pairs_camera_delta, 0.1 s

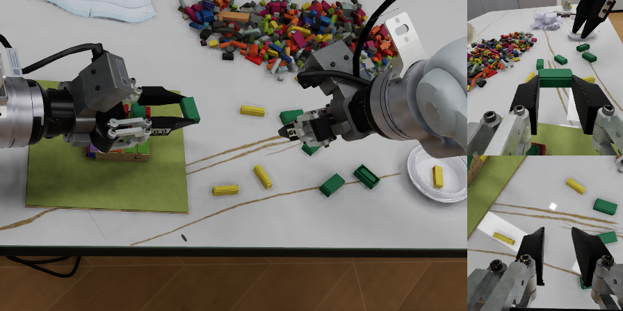R 71 -33 1013, -50 10 86, 78 -39 49, 27. L -60 -53 994, 86 -4 52, 29 86 -42, 31. Camera 854, 23 -58 -78

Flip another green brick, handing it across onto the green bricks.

R: position x=+63 y=+19 z=+30 rotation rx=-3.9 ry=+1.0 rz=-5.0 grip=+4 | L: position x=-46 y=-17 z=+1 rotation rx=-3.7 ry=+4.0 rz=+4.2 grip=-10
